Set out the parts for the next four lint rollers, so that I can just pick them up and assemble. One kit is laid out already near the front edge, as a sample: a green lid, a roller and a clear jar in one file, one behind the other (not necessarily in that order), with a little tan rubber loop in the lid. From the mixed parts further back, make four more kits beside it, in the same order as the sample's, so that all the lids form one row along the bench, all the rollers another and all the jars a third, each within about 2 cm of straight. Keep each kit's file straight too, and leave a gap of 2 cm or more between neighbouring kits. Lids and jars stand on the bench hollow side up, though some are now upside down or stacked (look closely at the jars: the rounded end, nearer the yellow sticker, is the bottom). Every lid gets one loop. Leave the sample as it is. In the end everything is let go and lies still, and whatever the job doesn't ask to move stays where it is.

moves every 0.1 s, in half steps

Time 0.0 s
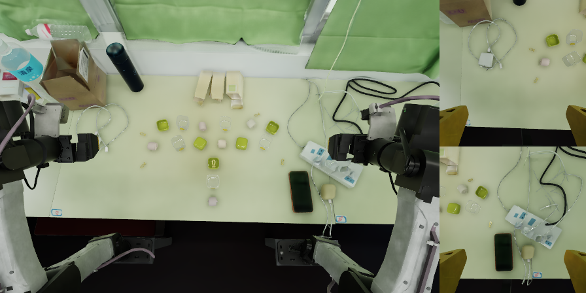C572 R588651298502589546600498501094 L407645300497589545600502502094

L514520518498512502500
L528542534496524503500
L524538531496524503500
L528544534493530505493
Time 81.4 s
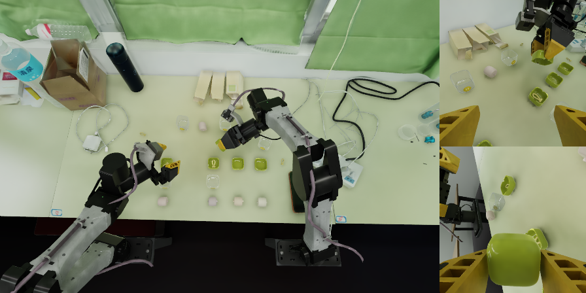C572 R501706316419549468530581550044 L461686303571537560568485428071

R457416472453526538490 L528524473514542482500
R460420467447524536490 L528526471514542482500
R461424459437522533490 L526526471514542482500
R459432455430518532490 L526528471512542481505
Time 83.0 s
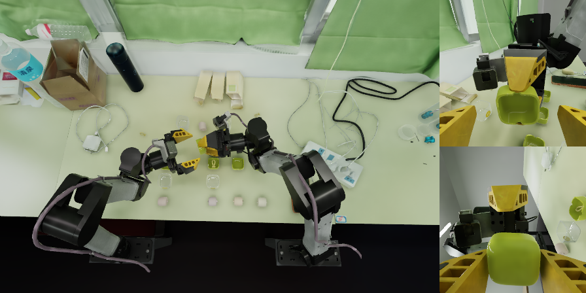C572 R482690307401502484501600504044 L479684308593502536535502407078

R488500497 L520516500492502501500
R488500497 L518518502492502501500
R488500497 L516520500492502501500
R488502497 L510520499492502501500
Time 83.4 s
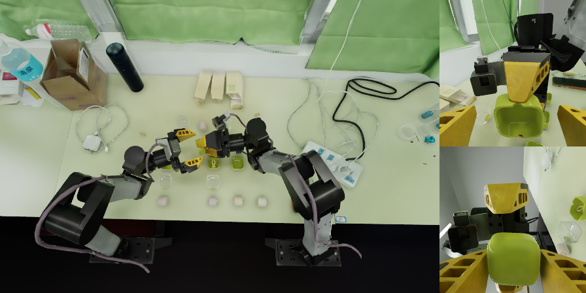C572 R481690307401502484501600503044 L481684309593502536536502407078

R492502499 L507520495492502501500
L505518495492502501500
L505518495492502501500
L505518493492502501500
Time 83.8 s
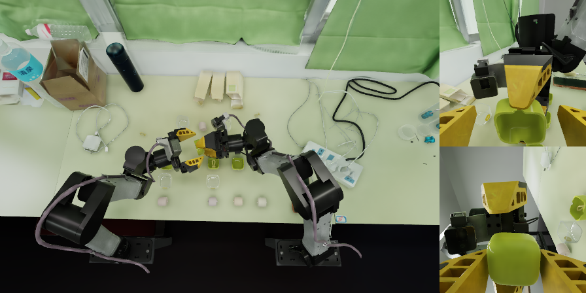C572 R480690307401502484502600502044 L481684309593502536536502407078

L505518493492502501500
L503516494494502501500
L500512496
R500496500 L500508496
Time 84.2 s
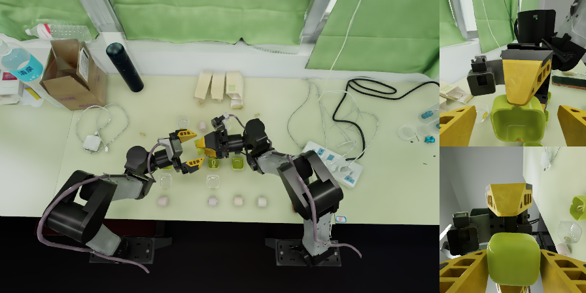C572 R480690307401502484502600502044 L482686309593503535535500407078

R500496500 L500504496
L500504496
L499504496
L499504496
L499504496
L499504496
L499504496
L498504498
hold
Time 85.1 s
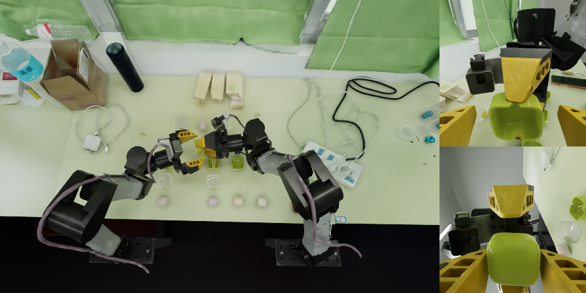C572 R480690307401502484502600502044 L482686308593503535535499406078

hold
hold
L500500500500500500460
L500500500500500500460
L500500500500500500472
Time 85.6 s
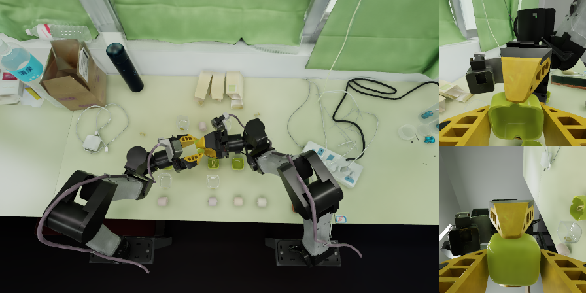C572 R480690307401502484502600502044 L482686308593503535535499406044

L500500500500500500485
L500500500500500500486
L500500500500500500486
R500498502500500500526
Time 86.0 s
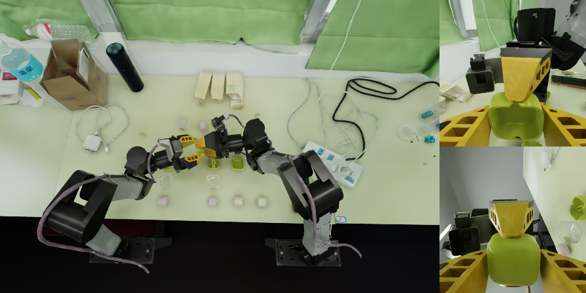C572 R480690307401502484502600502048 L482686308593503535535499406044

R500498500500500500526
R500498500500500500516
hold
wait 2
R529492510502500500500 L479496493501500504490
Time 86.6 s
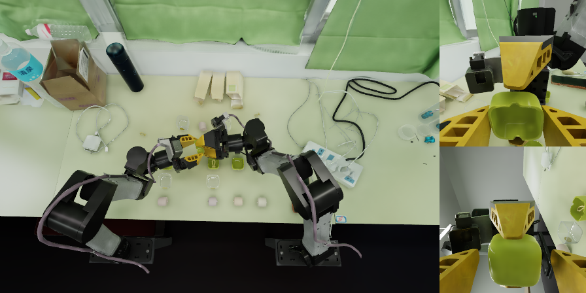C572 R480690307401502484502600502068 L481687308593504535535498407044

R556484519504498500500 L460492485503502508490
R560482520 L458480481509504509490
R574478519519492494500 L470476484514508520490
R575476511530484484500 L484490486512512532490
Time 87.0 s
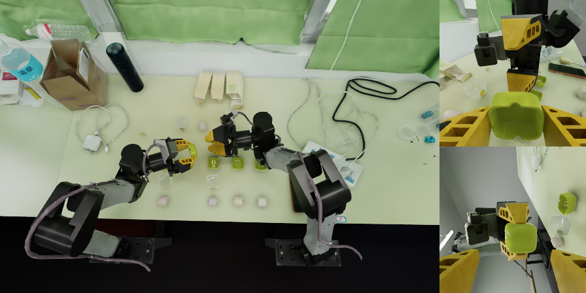C572 R489693310402509483511599489068 L476692305592519534536489407043

R574480503550474484500 L489488493519516539490
R568474504581466494500 L493470509533518540490
R566486500586462491500 L496464520539520541490
R573500497584458486500 L495468526539518541490
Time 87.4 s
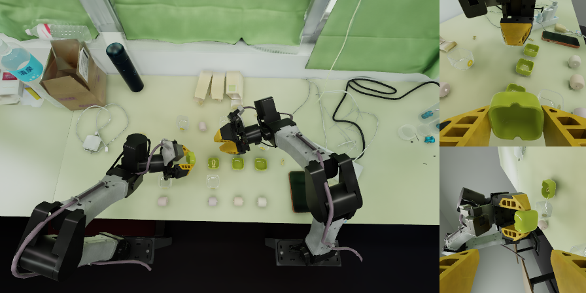C572 R498691310406522473523597497068 L474697302587544523531488405043

R581518500585456480495 L497484528535518543490
R587532501584452474495 L496498530529516544490
R588536503584450472495 L499500528525518545490
R584538508582450474500 L499506528520518547490
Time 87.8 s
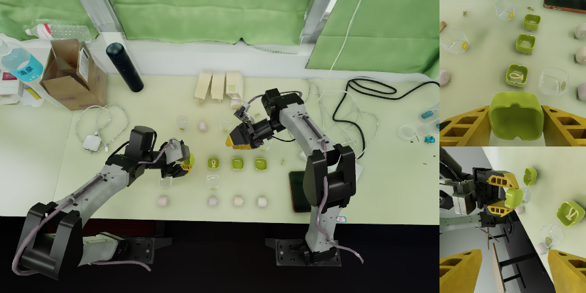C572 R510692309417542464535590526062 L472701302575564516525495403043

R576534507574456475500 L499508528518516549490
R570528503558462471500 L498508530518516549490
R571526499546468467500 L496510530514516548490
R570520501542470467500 L494512530512514548490
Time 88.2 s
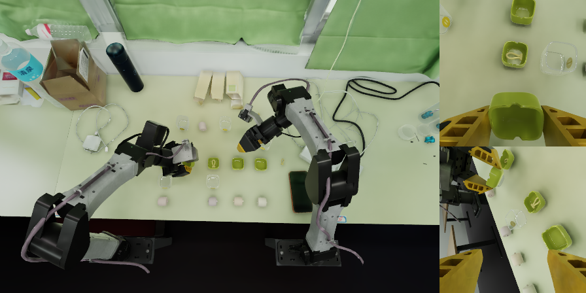C572 R521697311432564464538573557062 L472705302556583508517498401043

R573514497539472465494 L494514530512514548490
R573510495537474464494 L496512530510514548490
R575508493537474464495 L497512528508514547490
R578510492533474464500 L496514530508514547490
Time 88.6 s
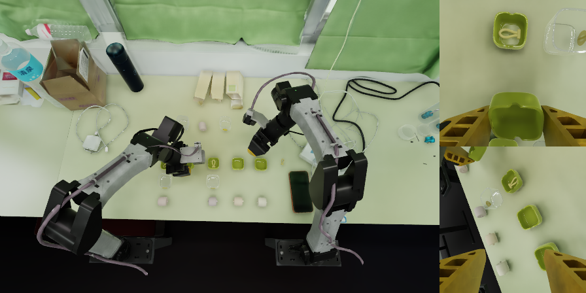C572 R531699312450581469540554574055 L471710302532595502510499401043

R578516488529476463500 L497514528508512547490
R578522488529476463500 L497514528506512547490
R578524486527476463500 L497520528506512545490
R581522484527476461500 L496528530507510543490
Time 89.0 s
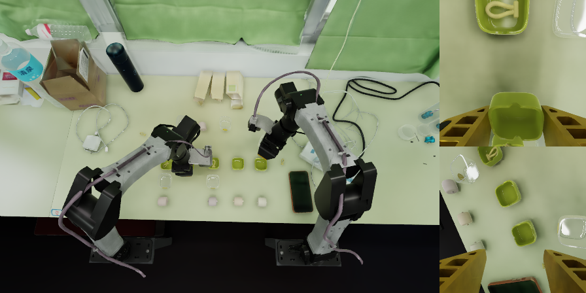C572 R541701313468592479537533587054 L471715302507600497503497400043

R581522484527476461500 L499536526508508529490
R581522484525476461500 L501540526510504515490
R579524484525476461500 L503520523509502505490
R579526484525476461500 L504506517508500501490
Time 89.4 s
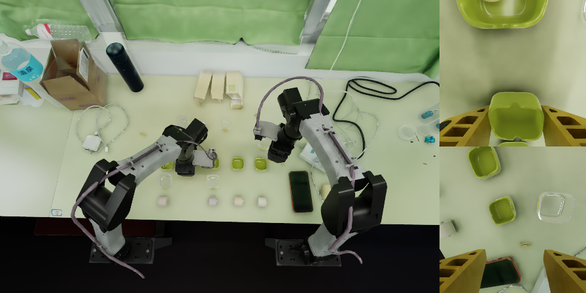C572 R551703314487599493530510595054 L470721304497600499501499400043

R575536479519480464500 L503504510
R569540478512484471500 L503504508
R561540477505488476500 L503504506
R551532478500492482500 L501504506
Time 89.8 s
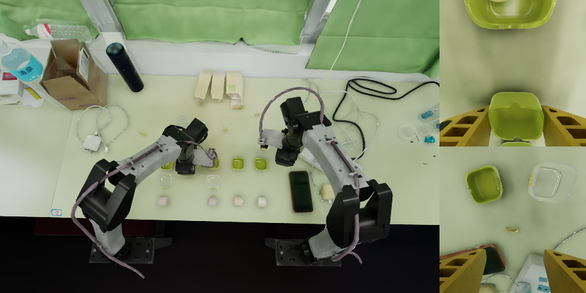C572 R559707314500600502522498598054 L470721305497600501501501400043

R537528480498494488500 L501504504
R524528483497498492500 L502502502
R518528482497500496500
R517528480494500497500
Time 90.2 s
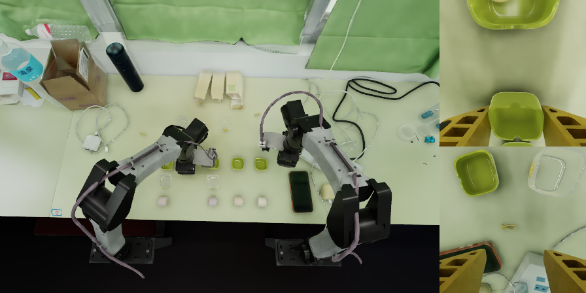C572 R561710314503600503519496598054 L470721305497600501501501400043

R517530480492502497500
R517530480492502497500
R517534480490502497500
R515532478490502497500
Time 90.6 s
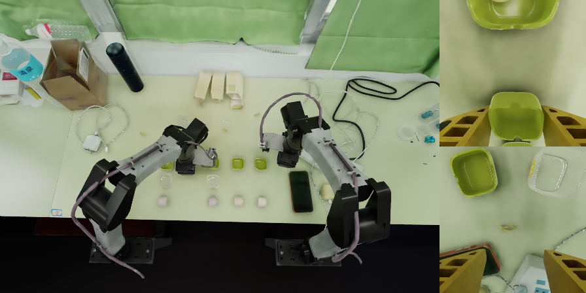C572 R561711314503600504519495598054 L470721305497600501501501400043

R515530478490502497500
R515528478488502497500
R515526478488502497500
R515526480490502497500
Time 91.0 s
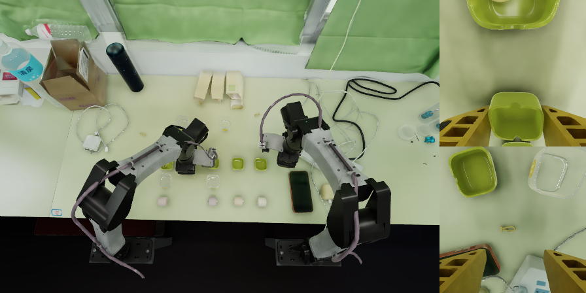C572 R561712314503600504519495598054 L470721305497600501501501400043

R515526478490502497500
R512522481490502497500
R507514489494500499500
R503506494
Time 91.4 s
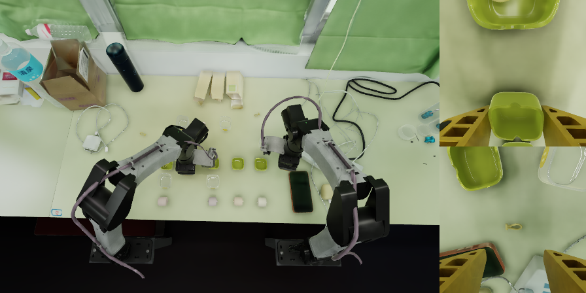C572 R563715312505600500520499598054 L470721305497600501501501400043

R502502496
hold
hold
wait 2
R498522498
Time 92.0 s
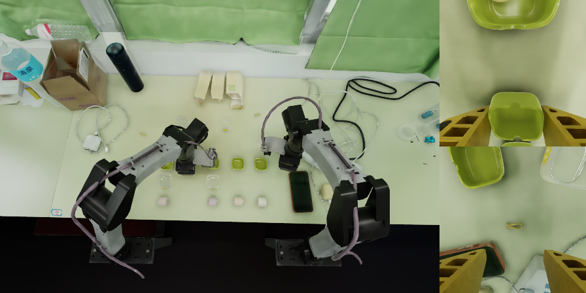C572 R563715312505600500519499598054 L470721305497600501501501400043

R499540496498500500500
R499538492
R499538494
R498532500
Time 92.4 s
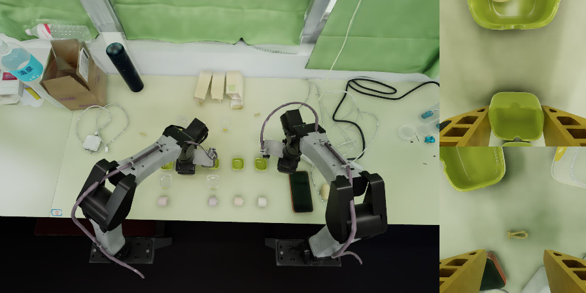C572 R563721311505600499520500598054 L470721305497600501501501400043

R498532502
R500528500
R498520500
R498516502
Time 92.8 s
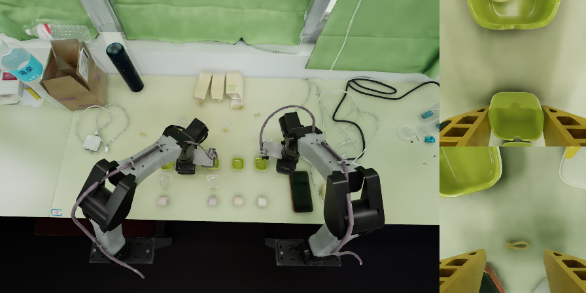C572 R563726311505600499520500598054 L470721305497600501501501400043

R498516504
R498518504
R500520504502500500500
R500514502
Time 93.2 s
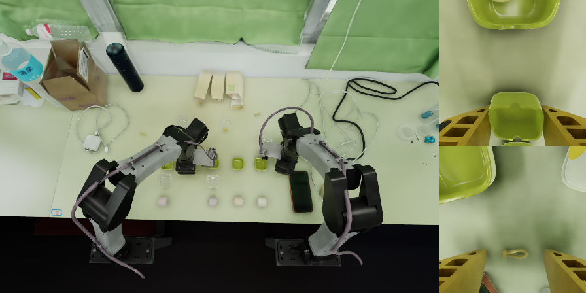C572 R563728311505600500520499598054 L470721305497600501501501400043

R498508500
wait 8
R500504500
hold
hold
hold
R500504500500500500461 L502502500498502500521
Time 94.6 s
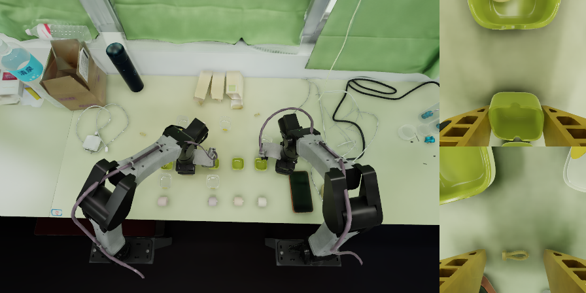C572 R563729311505600500519499598044 L470721305496600501501501400046

R500504500500500500461 L502502500498502500521
R500504500500500500481 L502500500500502500514
R500500500500500500493 L500500500500500500500
R500500500500500500493
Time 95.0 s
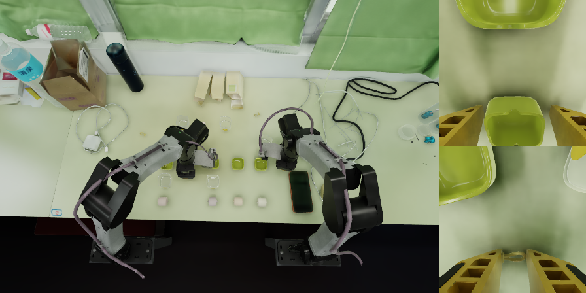C572 R563729311504600500519499598022 L470723304495600500501500400063

R500500500500500500494
R500500500500500500504
R499476506504500500500
R498450514506500501500
R499432510504500500500
R498416514506500501500
R494424530514500502500
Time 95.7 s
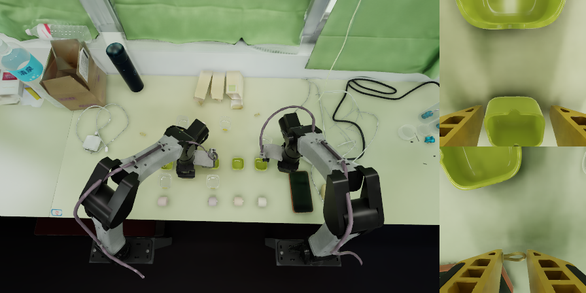C572 R563724308506600494519505598022 L470723304495600500501500400063

R494442533518500502500
R494458530516500502500
R495462524514500502500
R495462526514500502500
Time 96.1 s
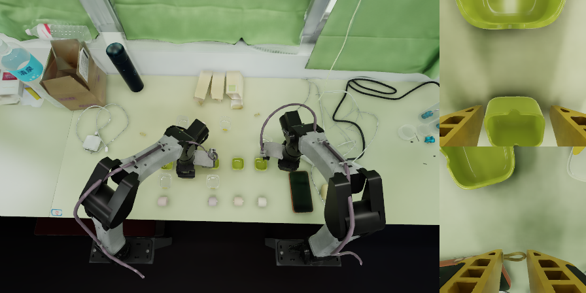C572 R563723309505600495519504598022 L470723304495600500501500400063

R495462526514500502500
R495468524512500501500
R498480514506500501500
R500492504
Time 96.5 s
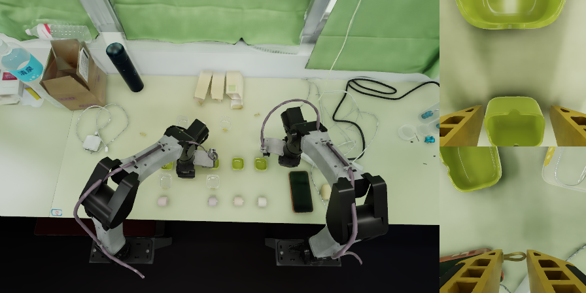C572 R563718312504600500519499598022 L470723304495600500501500400063

hold
hold
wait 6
R478496497500494500500 L505470507504500499500
R459488493500488500500 L510442513507500495500
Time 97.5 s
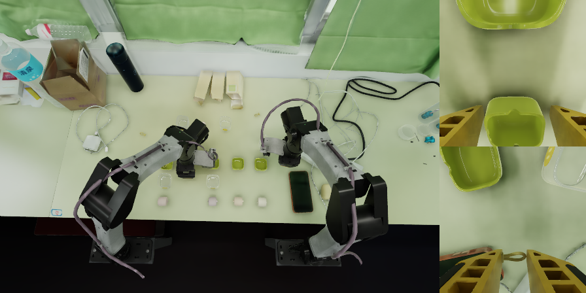C572 R562717312505600500518499598022 L470723305495600499501499400063

R446486493502484500500 L514420520511500493500
R431486489502480500500 L518400532512496485500
R423484486502478500500 L517386538513492479500
R423486486500480500500 L517382540513490475500
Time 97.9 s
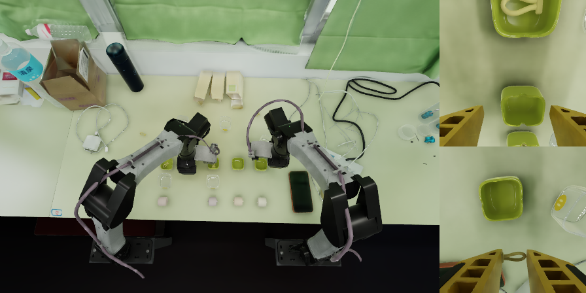C572 R550715310505600501504499600022 L472716307497600499502499400063

R435508490500484502500 L519394559512484469500
R447532491500488502500 L523406575511478463500
R463542489496494500500 L520424565510482467500
R480552485492498497500 L521448561504482468500
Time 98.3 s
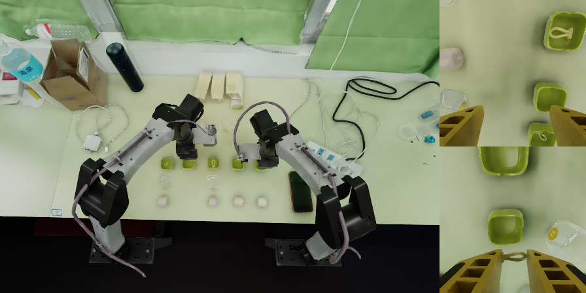C572 R542715311503600505496495600022 L475705318510599506511505401063

R494558483490502497500 L525466562500482468500
R500558482490502497500 L524468563502482468500
R505552472488502497500 L525464572504482466500
R508544471489502495500 L530460580509482463500
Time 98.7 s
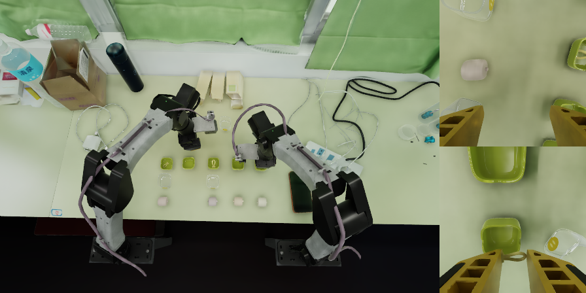C572 R541718312503600506496494600022 L478706329522597507520503402063

R505536474488502497500 L531460576508482465500
R505534476488502497500 L524472563504484470500
R505534476490502497500 L522480551503488476500
R505534476490502497500 L518484547502492480500
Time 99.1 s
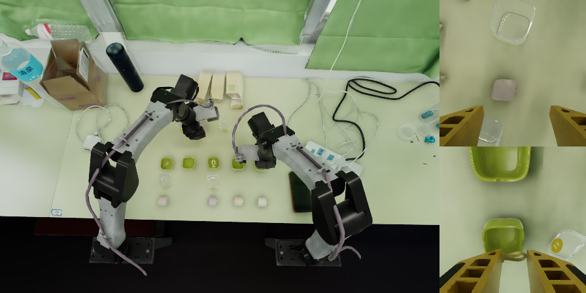C572 R541720311503600505497496600022 L481708338532594511527502404063

R503528478490502497500 L513480538502494484500
R499516488494500497500 L508472529504496486500
R499506494 L504472519505496489500
R499502496 L502474514505498491500
